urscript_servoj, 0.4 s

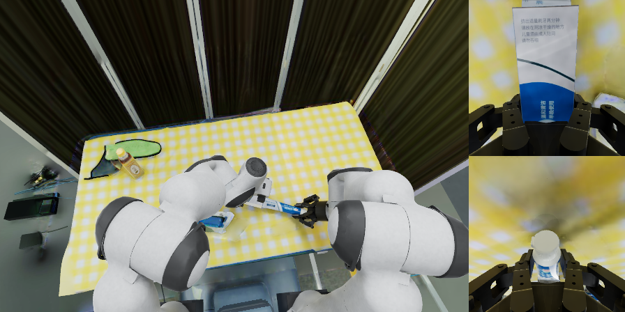R joints 12 11 -29 -157 83 133 -26, 359 -256 37, 26 62 -74, -92 38 -1, 33. L joints -23 21 -10 -132 26 150 8, 441 -29 47, 8 13 -99, -95 32 -4, 51. Camera 64 15 1110, 47 -3 -88, -7 -100 -1
servoj([0.2027, 0.1949, -0.4998, -2.7338, 1.4499, 2.3169, -0.4608]) # right
rq_move(155) # right
servoj([-0.3970, 0.3678, -0.1808, -2.2957, 0.4454, 2.6125, 0.1427]) # left
rq_move(102) # left

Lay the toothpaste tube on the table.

servoj([0.1792, 0.1076, -0.5430, -2.7596, 1.3214, 2.3207, -0.3902]) # right
rq_move(254) # right
servoj([-0.3695, 0.3144, -0.1879, -2.3194, 0.4162, 2.5853, 0.1908]) # left
rq_move(103) # left
